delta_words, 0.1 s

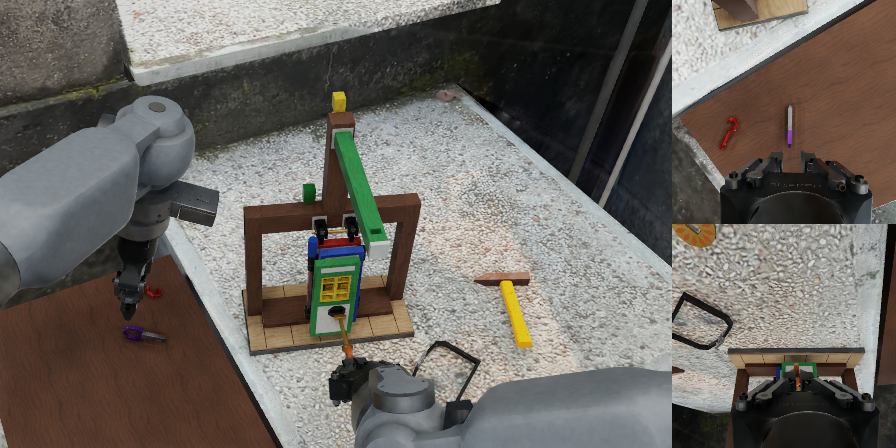R 73 787 555, -13 64 76, -98 1 -17, 6. L -232 793 633, -19 98 1, 0 1 -100, 22. Camera 869, 5 69 72, 100 -7 0

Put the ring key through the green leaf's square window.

R left 2 up 1 away 5 tipaway 0 close 6 L right 0 open 1
